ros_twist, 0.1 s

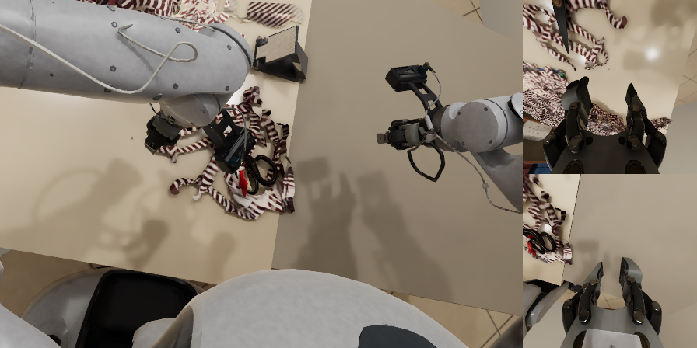R 448 -286 151, 16 9 -98, 44 -90 -1, 30. L 338 136 142, 0 0 -100, -91 41 0, 59. Camera 105 224 861, 26 -33 -91, 15 -91 38

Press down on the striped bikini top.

right_twist: {linear: {x: 0.000, y: 0.000, z: 0.000}, angular: {x: 0.00, y: 0.00, z: 0.00}}
right_gripper: {position: 0.030}
left_twist: {linear: {x: 0.003, y: 0.009, z: 0.001}, angular: {x: 0.00, y: 0.00, z: 0.00}}
left_gripper: {position: 0.060}
